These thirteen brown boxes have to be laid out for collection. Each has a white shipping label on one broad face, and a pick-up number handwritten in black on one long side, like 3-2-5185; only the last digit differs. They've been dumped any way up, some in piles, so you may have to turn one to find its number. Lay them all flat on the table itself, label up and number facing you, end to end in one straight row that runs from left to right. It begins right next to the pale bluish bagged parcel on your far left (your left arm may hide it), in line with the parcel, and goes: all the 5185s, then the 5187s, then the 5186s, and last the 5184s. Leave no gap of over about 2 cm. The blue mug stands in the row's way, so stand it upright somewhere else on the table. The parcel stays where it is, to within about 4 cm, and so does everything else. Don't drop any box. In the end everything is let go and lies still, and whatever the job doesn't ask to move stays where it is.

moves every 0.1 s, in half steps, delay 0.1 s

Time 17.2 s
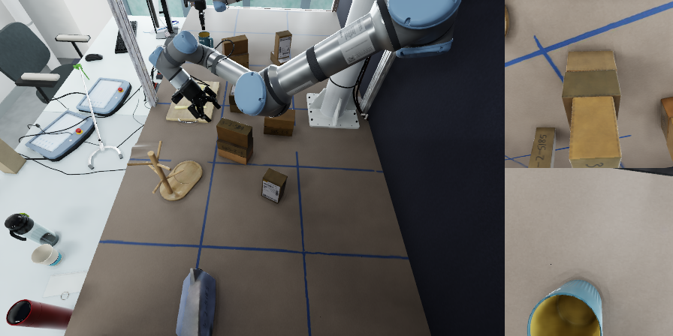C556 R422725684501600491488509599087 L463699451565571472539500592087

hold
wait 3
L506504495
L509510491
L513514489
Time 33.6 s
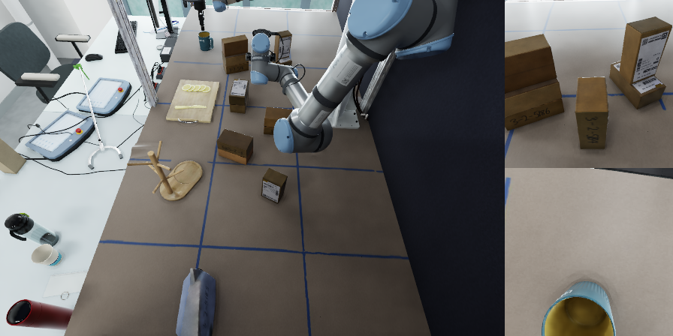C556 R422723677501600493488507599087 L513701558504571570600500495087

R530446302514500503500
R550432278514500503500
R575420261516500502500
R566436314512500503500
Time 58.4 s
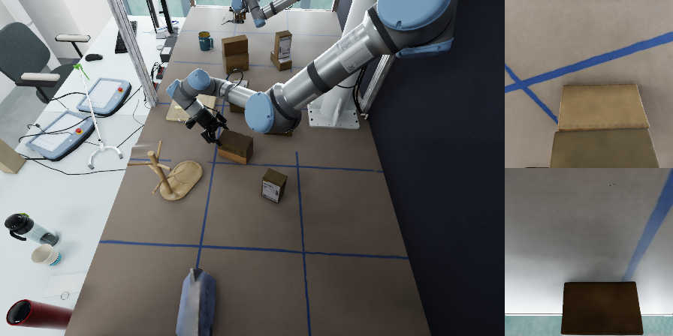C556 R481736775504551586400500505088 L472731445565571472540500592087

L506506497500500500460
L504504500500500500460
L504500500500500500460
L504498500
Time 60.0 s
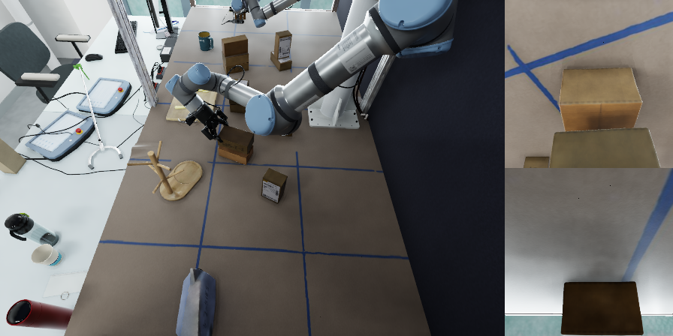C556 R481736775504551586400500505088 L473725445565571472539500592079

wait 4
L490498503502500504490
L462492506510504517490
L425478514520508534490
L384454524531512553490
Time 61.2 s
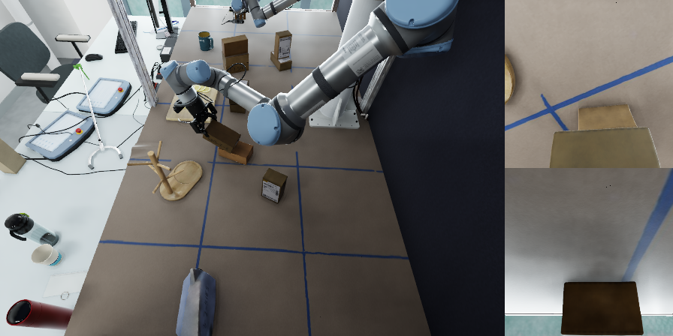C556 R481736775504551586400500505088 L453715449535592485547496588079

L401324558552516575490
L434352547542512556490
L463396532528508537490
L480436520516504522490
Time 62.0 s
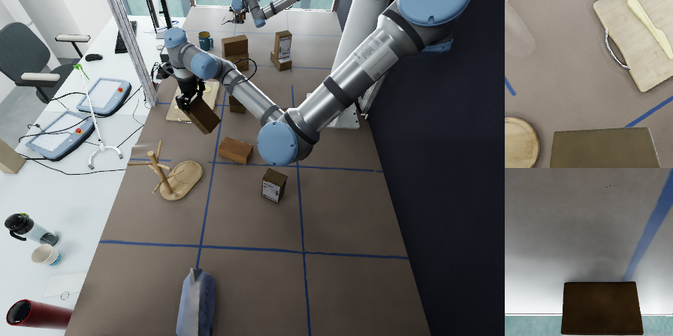C556 R481736775504551586400500505088 L440692457502600508555493583079

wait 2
L500502504
L503510512504506500490
L506518523508514501490
L512532539515526505490
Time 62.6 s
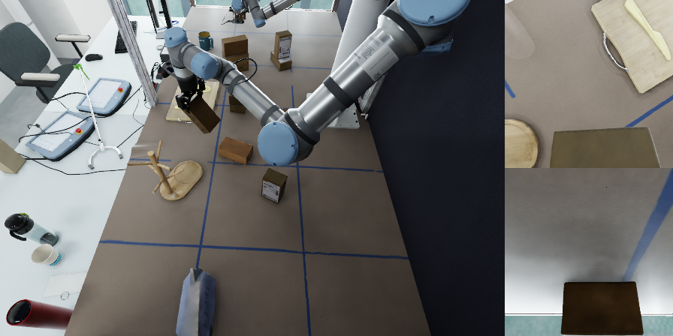C556 R481736775504551586400500505088 L440691458501600509556492582079

L520546554521536506490
L531556569527546507490
L542562580531556509490
L557568589535564511490
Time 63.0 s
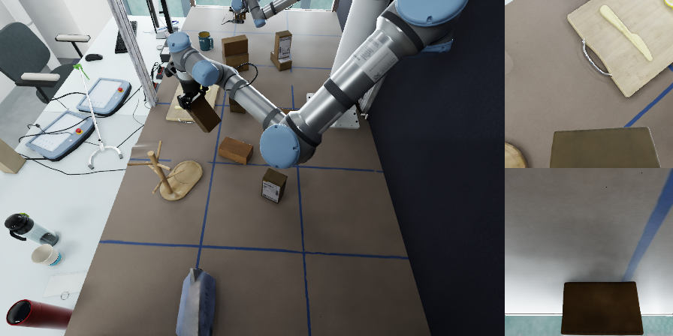C556 R481736775504551586400500505088 L442696464500598518569487571079

L573570591539572512490
L590570591544576514490
L607568588546580514490
L623564580548584515490
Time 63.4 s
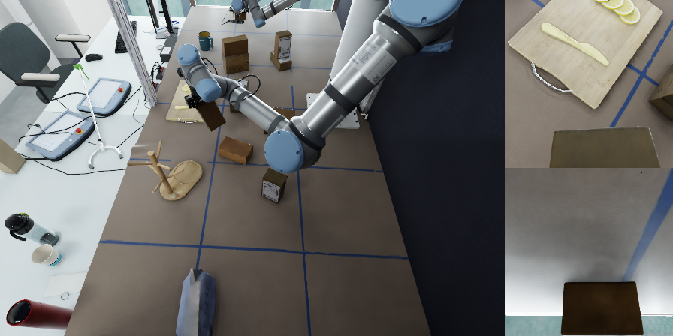C556 R481736775504551586400500505088 L450704476503594534587481545079

L638560569548584517490
L646554558548584517490
L653548543548582517490
L656544529546578517490
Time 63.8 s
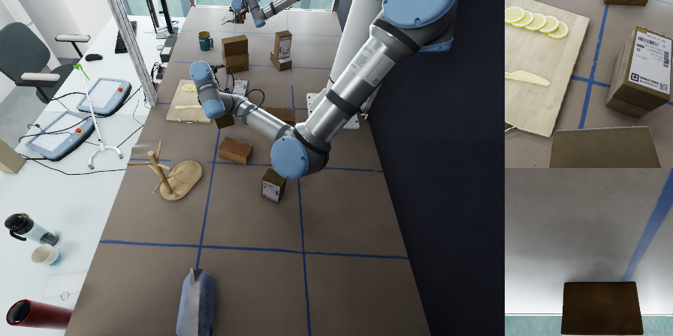C556 R481736775504551586400500505088 L464709483510587549598482512079

L654538517544574516490
L647534505542568516490
L636528496538560514490
L620524490531552513490
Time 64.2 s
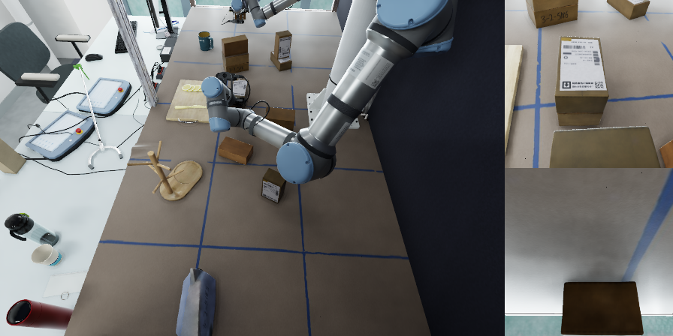C556 R481736775504551586400500505088 L484714486522576561597492475079

L597520488525542510490
L571516491519530506490
L548512493513520505490
L528510497506510501490
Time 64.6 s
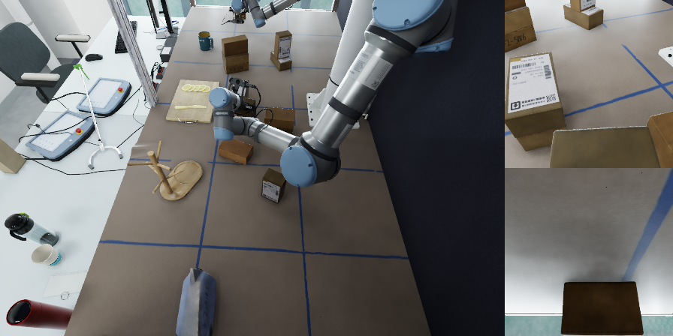C556 R481736775504551586400500505088 L495715484529571564591499459079

L516508498502506502490
L510508499
L506506501
L504504502
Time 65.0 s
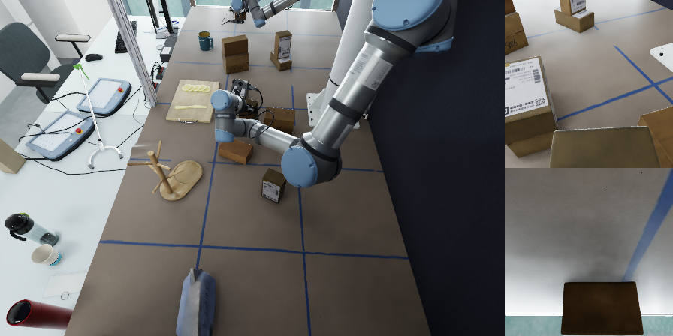C556 R481736775504551586400500505088 L496716484530570564590500457079

L504504502
L502504502
hold
hold
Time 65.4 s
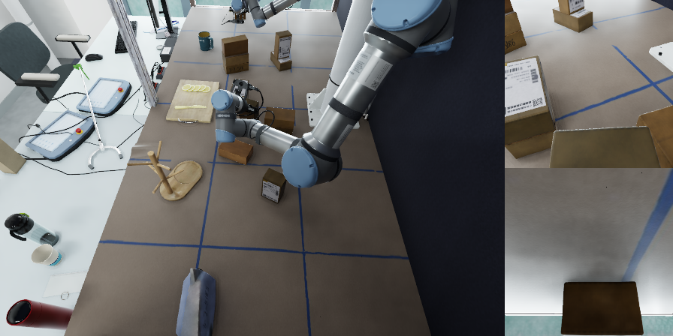C556 R481736775504551586400500505088 L497716484531571564590500457079

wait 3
L498510500
L498522500
L500530500
L500534500
L500534500
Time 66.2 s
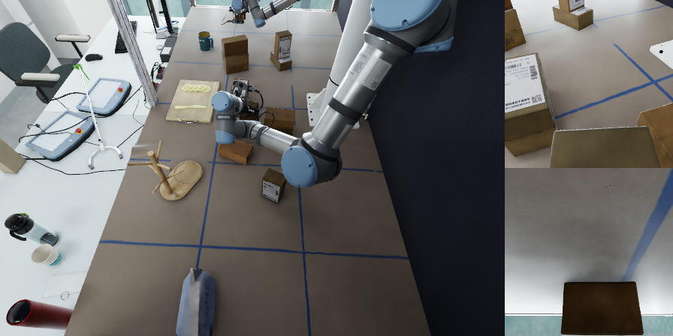C556 R481736775504551586400500505088 L497719484530571564590500457079

L500530500
L500524502
L500516502
L500510502
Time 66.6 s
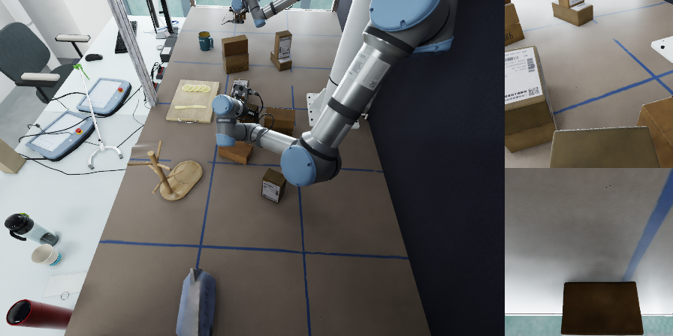C556 R481736775504551586400500505088 L497723484530571564590500457079

L500506502502500500514
L500502500502500500508
L500500500500500500508
L500498500500500500508
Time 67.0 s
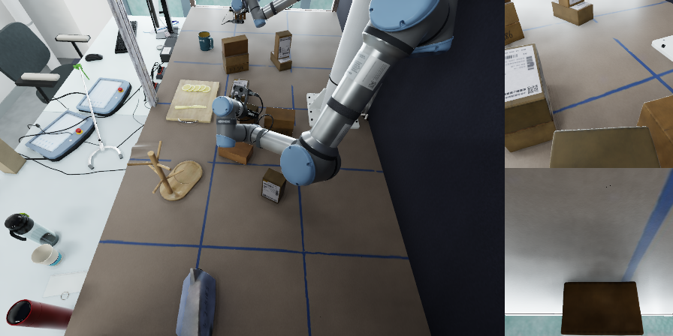C556 R481736775504551586400500505088 L497723484531570564590500457079

L498496496486500505508
L497494494471500513500
L497494490460500518500
L497494486450500523500
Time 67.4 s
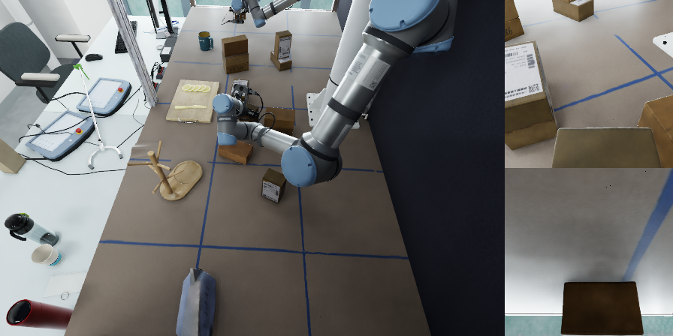C556 R481736775504551586400500505088 L496723484529574561590500457087

L501490486446500526500
L503484486444500526500
L503480486442500526500
L503476486442502526500
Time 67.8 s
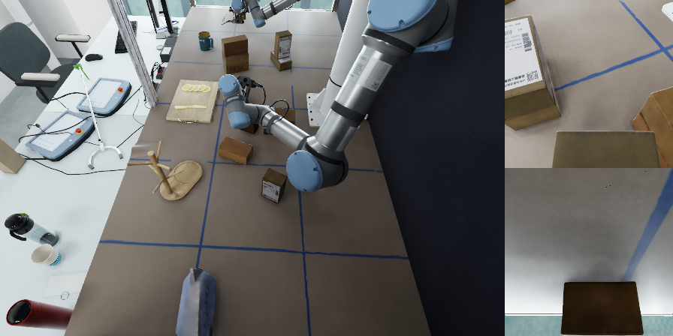C556 R481736775504551586400500505088 L496722484519589541591500458087

L505474489442502526500
L506472495442502526500
L508472499444502526500
L508472501444502526500
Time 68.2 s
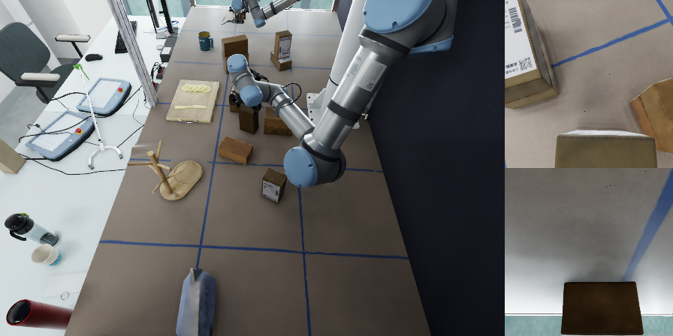C556 R481736775504551586400500505088 L496719483509598518591500458087

L509474505444502526500
L509476509444500526500
L509476513443500528500
L512478515443500528500
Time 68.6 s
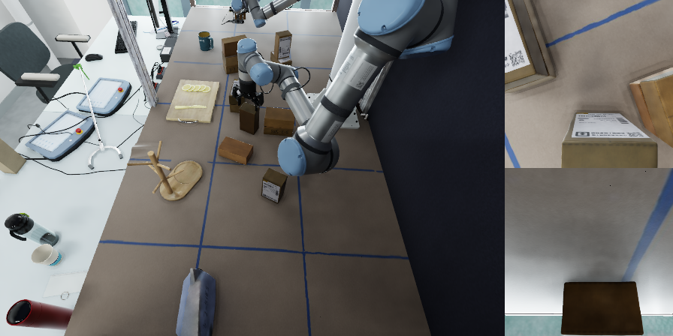C556 R481736775504551586400500505088 L496717484498600495590500457087

L512480517443500528500
L512484521444502526500
L512488521444500526500
L512490523444502526500
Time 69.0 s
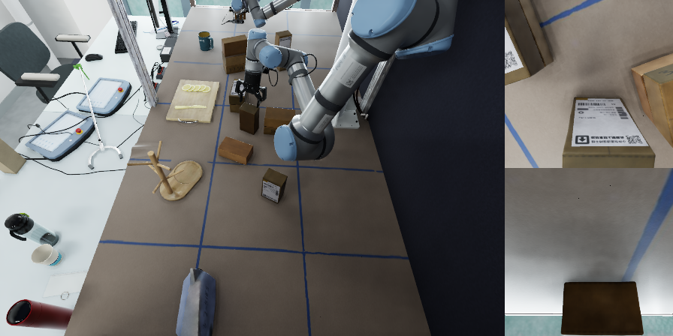C556 R481736775504551586400500505088 L498715487487595472590500457087

L510492517458500520500
L510494515460500518500
L510498515462500518500
L509500513465500516500
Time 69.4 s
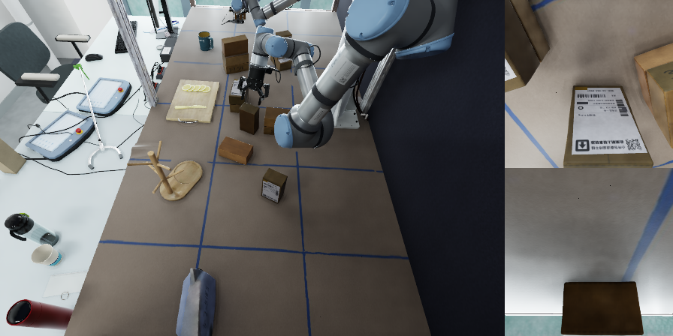C556 R481736775504551586400500505088 L499715489479586455590500457087

L509502513465500516500
L507502513467500515500
L507502513467500515500
L507502511471500513500
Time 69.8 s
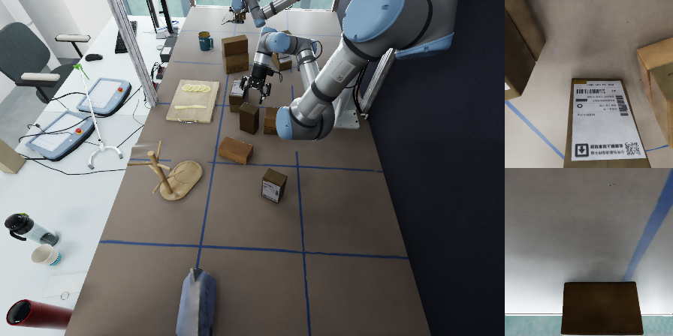C556 R481736775504551586400500505088 L500715491473578443591500457087

L505502510473500513500
L505504510475500511500
L505504508477500510500
L505506506479500510500
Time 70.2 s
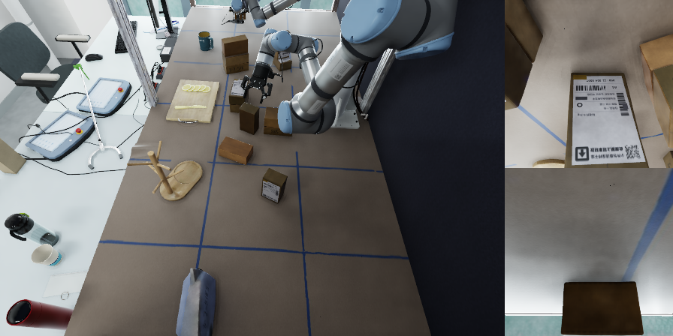C556 R481736775504551586400500505088 L501716492469569435591500457087

L505504506483500508500
L502504504485500508500
L502504504486500505500
L502504504486500505500
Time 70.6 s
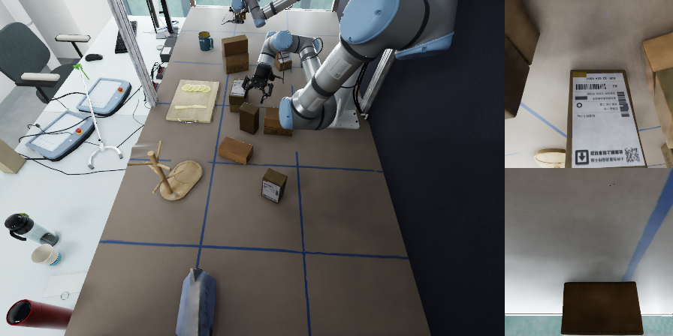C556 R481736775504551586400500505088 L501716493467563430590500457087

L502504502486500505500
L502502502486500505500
L502502502486500505500
L502502504486500505500
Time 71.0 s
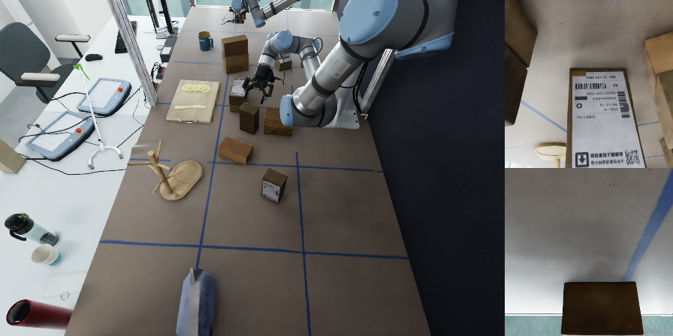C556 R481736775504551586400500505088 L501717494466559427590500457087

L502502504486500505500
L502504504487500507500
L502504504487500507500
L502504504488500505500
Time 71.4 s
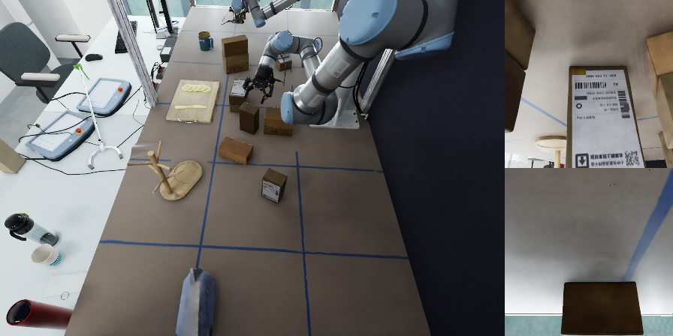C556 R481736775504551586400500505088 L502718494464554424590500457087

L502502502490500505500
L500500500494500503500
hold
hold
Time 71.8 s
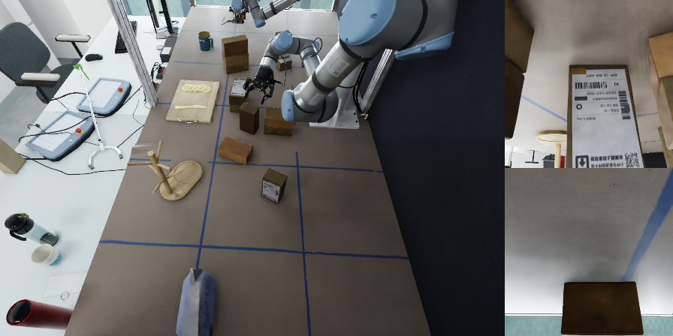C556 R481736775504551586400500505088 L502718495463550422590500457087

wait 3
L502502496497490494500
L501506492493482487500
L501510486490472481500
L496512482490466477500
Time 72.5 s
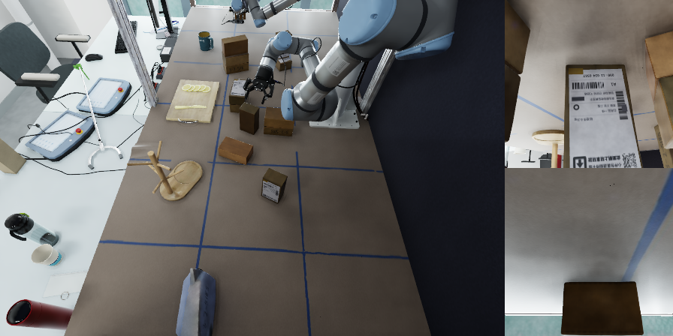C556 R481736775504551586400500505088 L502718494468550419592496461087

L492516477492472483500
L487518471495480488500
L485518473497488494500
L493514475500494496500
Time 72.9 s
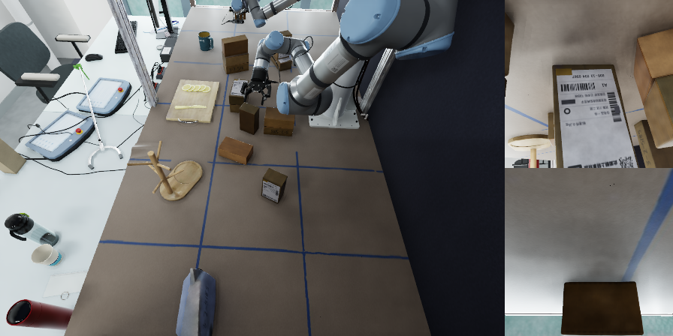C556 R481736775504551586400500505088 L502720491481549415595489472087

L504510476
L504510476500504502500
L502508480503512508500
L496510478505524512500
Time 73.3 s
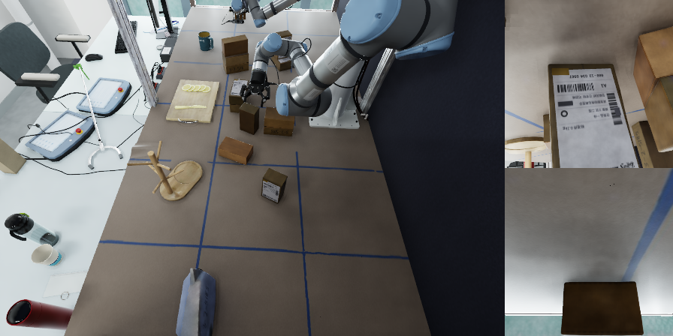C556 R481736775504551586400500505088 L501721489481549415595489472087

L494514479508532515500
L488516477510530515500
L486516479509526513500
L486516479507522511500
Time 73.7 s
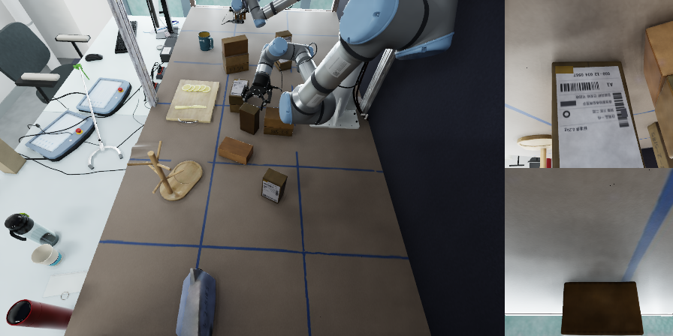C556 R481736775504551586400500505088 L501723487469549419592494462087

L484516480505518510500
L486514481505512508500
L488514481502508504500
L493510487
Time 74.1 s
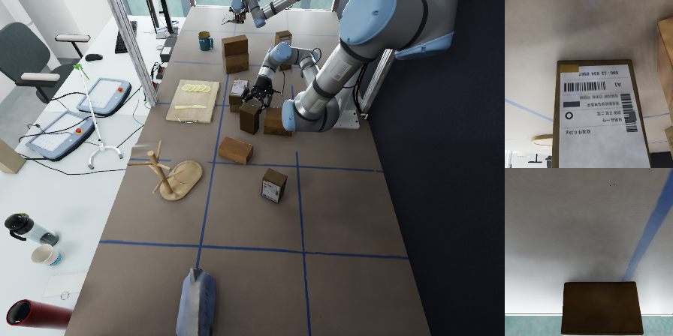C556 R481736775504551586400500505088 L499725484461550423589499454087

L495506490
L497502494500502500460
L498500496500500500460
L500498498500500500460
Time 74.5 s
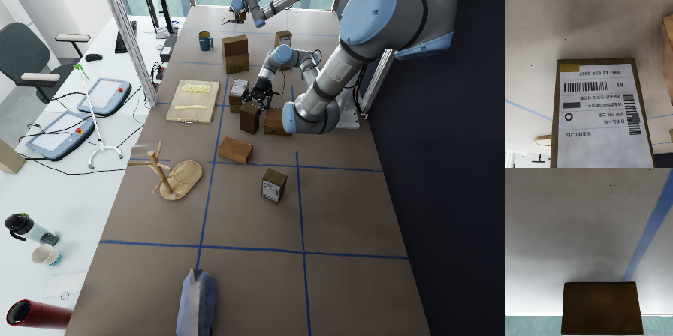C556 R481736775504551586400500505088 L498725483460550423588500453087

L500494498
L500482498500500500460
L500472498500500500460
L500462498500500500460
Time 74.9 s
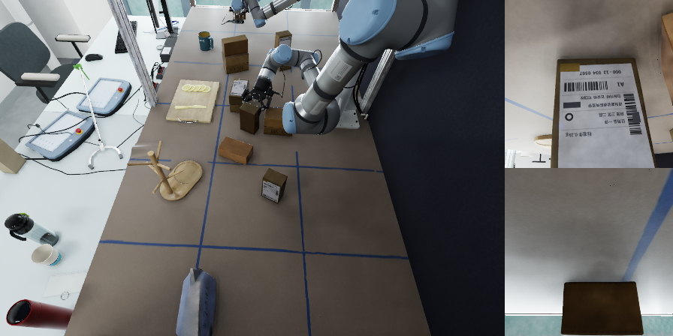C556 R481736775504551586400500505088 L498724483460550423588500453085

L498456498
L496460498
L496468498
L496478500
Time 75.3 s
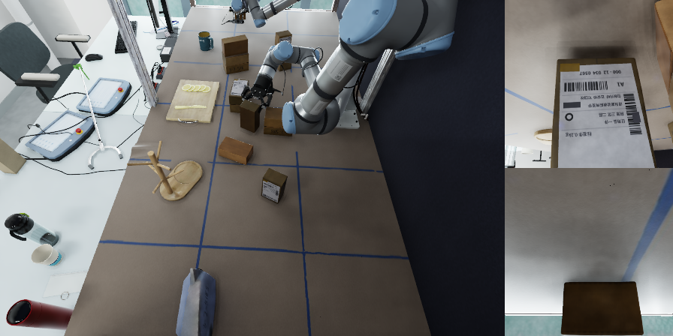C556 R481736775504551586400500505088 L498720483460550423588499453085

L498486500
L498492500
L498494502
L498496502
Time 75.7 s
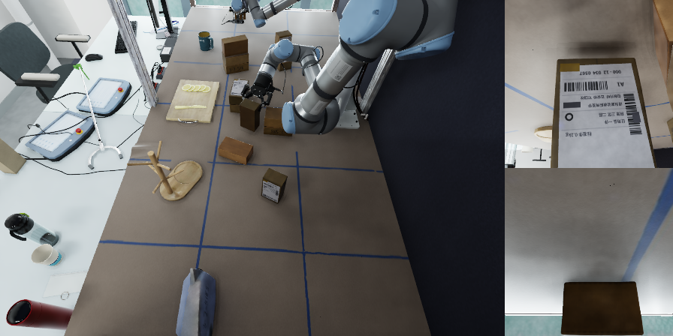C556 R481736775504551586400500505088 L498718483460550423588499453085

hold
hold
hold
hold
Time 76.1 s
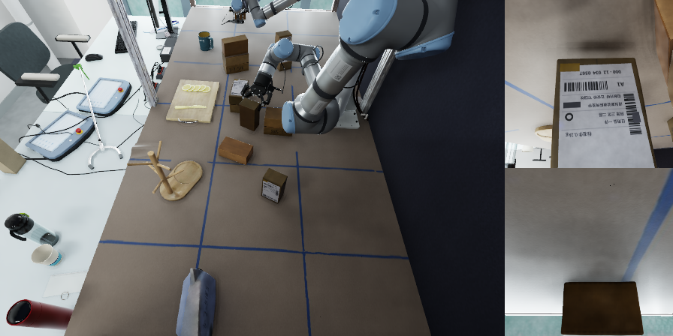C556 R481736775504551586400500505088 L498718483460550423588500453085

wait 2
L499498490502496504490
L493484469509486513490
L487464435517472526490
L484444397524458540490
L485426369531444553490
L489414350534438561490
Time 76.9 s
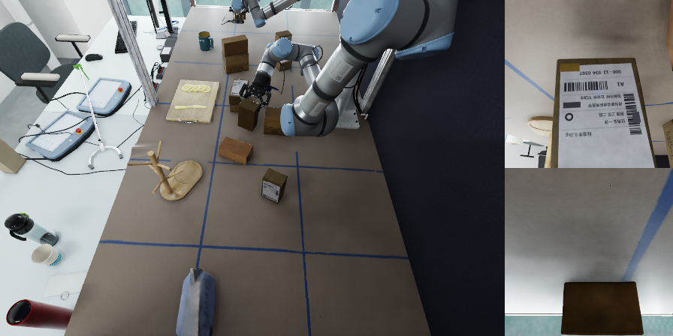C556 R481736775504551586400500505088 L496713475463551422593514465085

L495410346534436561490
L500418359532440557490
L503434387525452544490
L504456423515468531490
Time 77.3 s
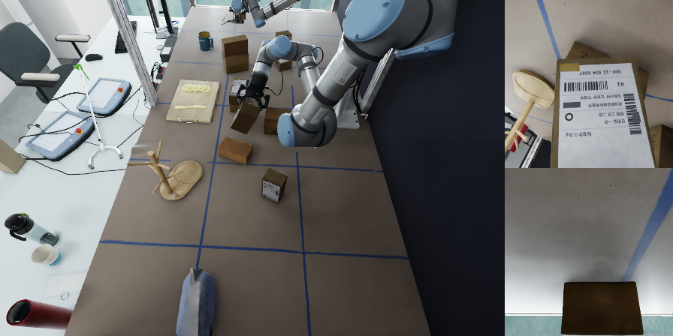C556 R481736775504551586400500505088 L496703457471554421591540494085

L503474453510480517490
L501486474505490510490
L501494486502496504490
L501498492
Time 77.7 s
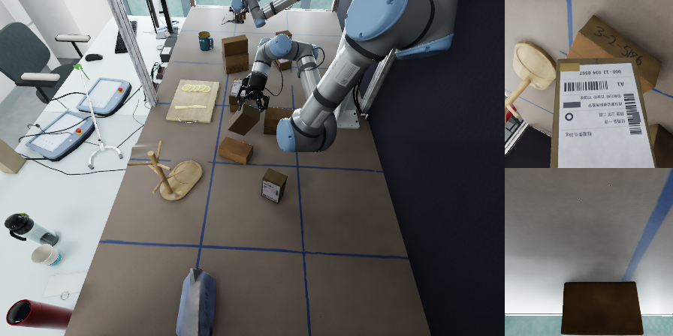C556 R481736775504551586400500505088 L496699452473555421588547503085

L500500496
L500500496
hold
hold
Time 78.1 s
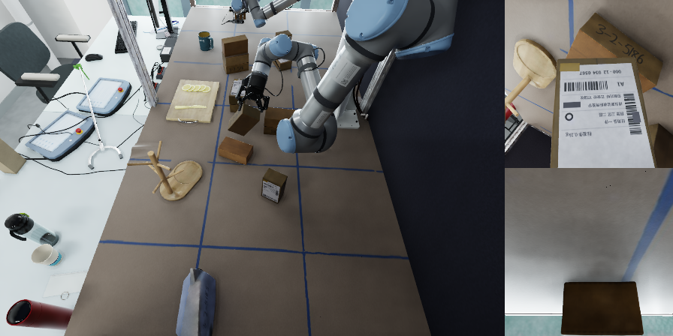C556 R481736775504551586400500505088 L496699452473555421588547503085

L497502492500496502490
L489508473507486507490
L476516442514472517490
L460524404523454528490
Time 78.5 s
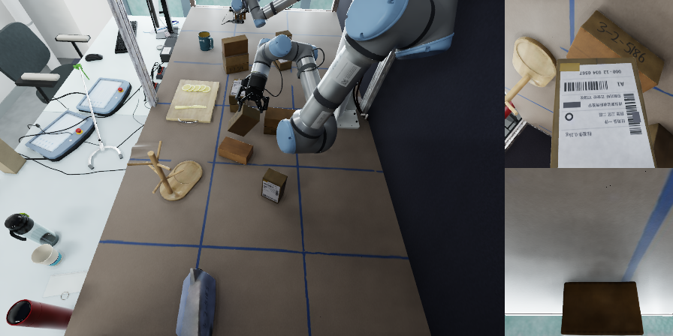C556 R481736775504551586400500505088 L495700450474556421588548505085

L446528367532436541490
L435530330541418550490
L428528302546402560490
L428522280553390567490
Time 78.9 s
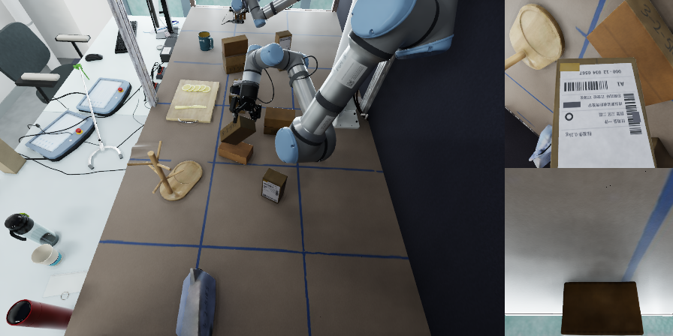C556 R481736775504551586400500505088 L488703432486563424571560537085

L432512266555380571490
L442500259558372573490
L454486261560368572490
L469472270559366570490
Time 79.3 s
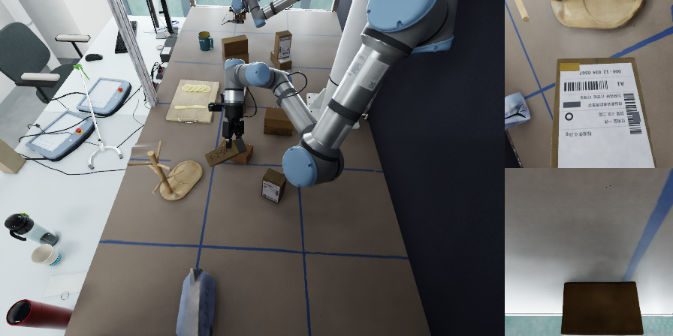C556 R481736775504551586400500505088 L480705404501578438523561576085

L484458284559370566490
L499448305558376560490
L511442328556384555490
L519440353551396547490
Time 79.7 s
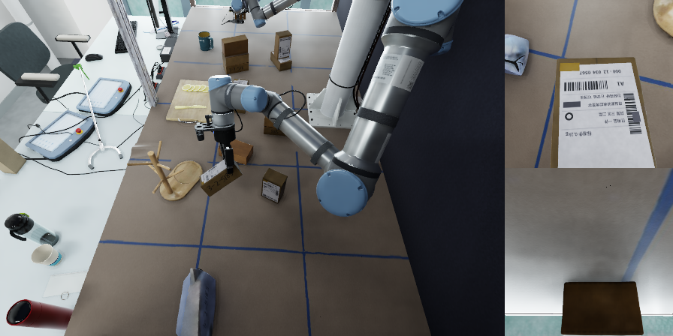C556 R481736775504551586400500505088 L478700377505592461463538585085

L524442379544410538490
L525450407537428528490
L520462436528448521490
L514474460517468512490
